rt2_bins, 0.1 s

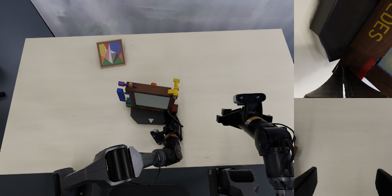R 215 -295 235, 57 -1 -82, -2 -100 0, 69. L 269 -110 36, 81 -15 -57, 57 42 71, 0. Camera 7 6 907, 37 0 -93, -3 -100 -1

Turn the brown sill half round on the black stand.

0 128 128 128 128 128 128 75 128 128 128 127 128 127 255
